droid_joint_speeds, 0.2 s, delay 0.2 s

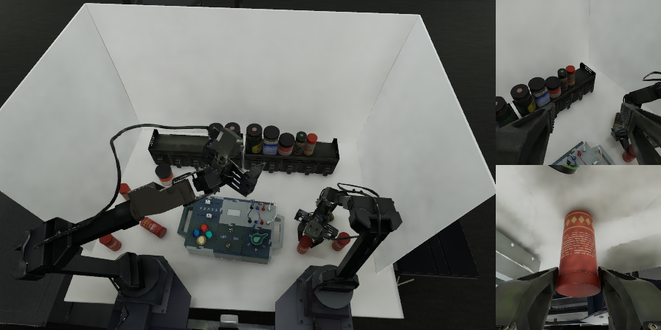R joints -2 9 49 16 62 -163, 165 -245 87, -49 28 -82, -49 -87 0, 41. L joints -70 -24 11 38 46 -40, 229 -35 518, 69 -60 -40, -66 -75 1, 66. Camera -161 -48 1096, 54 3 -84, 5 -100 0

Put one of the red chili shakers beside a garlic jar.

[-0.23, 0.00, -0.78, 0.07, 0.71, 0.39, 1.00, 0.00, 0.00, 0.00, 0.00, 0.00, 0.00, 0.00]
